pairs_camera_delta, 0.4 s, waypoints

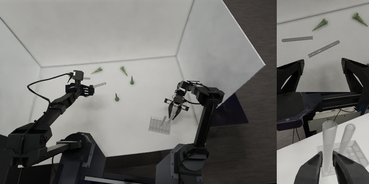R 201 155 922, -37 93 -4, -92 -35 18, 15. L -320 -34 915, 0 -29 96, 99 13 4, 67. Camera 990, 2 -49 -87

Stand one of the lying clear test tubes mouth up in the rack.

R: position x=+1 y=+6 z=+10 rotation rx=+0.5 ry=+0.1 rz=-0.3 grip=-15 | L: position x=+0 y=+0 z=+0 rotation rx=+0.1 ry=+0.0 rz=+0.0
